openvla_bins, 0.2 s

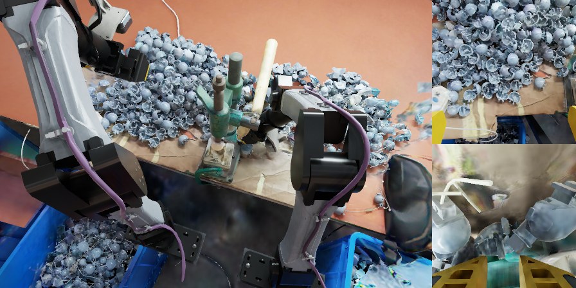R 85 -32 769, -57 30 77, -34 76 -55, 20. L -212 -172 530, 14 1 99, 95 28 -14, 93. Camera 702, 0 -47 -88

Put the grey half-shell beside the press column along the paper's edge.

128 128 128 128 128 128 56 128 128 128 128 128 128 255
